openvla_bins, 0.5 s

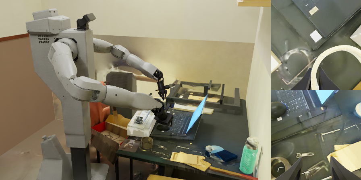R 204 215 1571, 42 60 68, 74 21 -64, 43. L 250 79 2173, 22 97 -13, -90 14 -42, 11. Camera 933, 0 -94 -34

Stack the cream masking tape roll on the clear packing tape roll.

122 96 174 127 94 120 101 147 127 76 129 146 134 10
